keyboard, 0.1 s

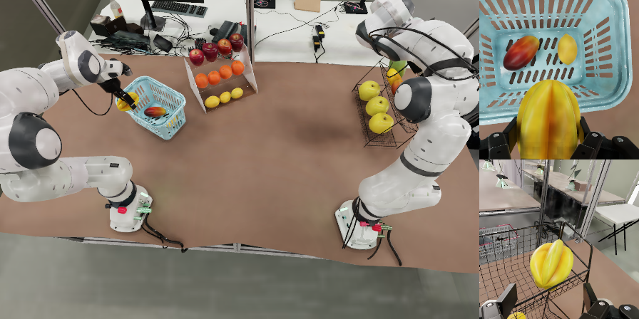R 759 681 720, 64 46 -61, -60 -19 -77, 79. L -503 854 699, 18 98 0, 79 -14 -60, 71. Camera 1112, 1 90 44, 100 -1 0

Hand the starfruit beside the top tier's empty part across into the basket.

L> w1 x40
